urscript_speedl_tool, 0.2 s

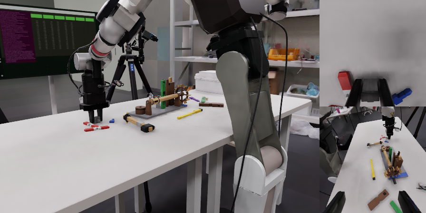R 294 13 1346, -55 53 -64, -67 17 72, 86. L -268 301 1020, 1 100 0, 72 -1 69, 26. Camera 316, 0 24 97, 100 0 0

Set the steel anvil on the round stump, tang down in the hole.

speedl(in_tool([0.000, 0.000, 0.000, 0.00, 0.00, 0.00]), a=5) # right
rq_move(0) # right
speedl(in_tool([-0.001, 0.002, -0.027, 0.00, 0.00, 0.00]), a=5) # left
rq_move(213) # left
